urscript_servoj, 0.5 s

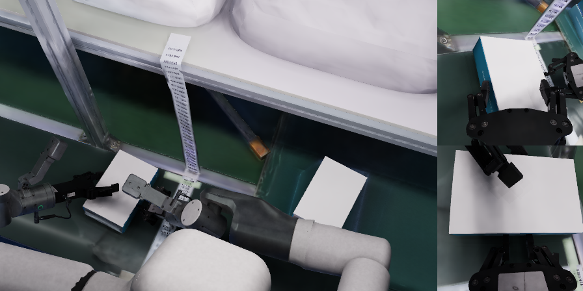R joints 65 2 -100 -94 65 37 -14, 278 264 39, 16 70 -70, 99 -7 15, 23. L joints -32 108 93 -108 -99 -18 -40, 279 368 70, 68 -56 -47, -32 -81 50, 70. Camera -62 -63 1279, 40 16 -90, 38 -93 0
servoj([1.1280, 0.0399, -1.7486, -1.6438, 1.1298, 0.6520, -0.2507]) # right
rq_move(170) # right
servoj([-0.5499, 1.8788, 1.6213, -1.8844, -1.7340, -0.3220, -0.6911]) # left
rq_move(0) # left

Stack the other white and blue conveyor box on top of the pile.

servoj([1.1119, 0.0445, -1.7188, -1.6532, 1.1075, 0.6703, -0.2454]) # right
rq_move(167) # right
servoj([-0.5496, 1.8753, 1.6211, -1.8919, -1.7345, -0.3174, -0.7008]) # left
